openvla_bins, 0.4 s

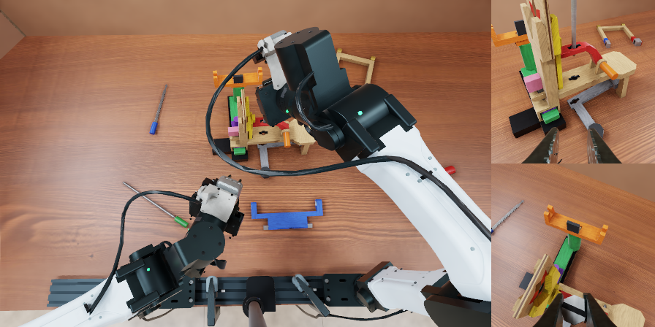R 46 -140 563, -32 -37 87, 89 -44 14, 15. L -26 40 615, 39 -70 59, 91 40 -11, 21. Camera 787, 0 -31 -95

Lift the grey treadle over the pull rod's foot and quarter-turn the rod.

128 135 149 128 128 128 0 128 128 128 128 128 128 57
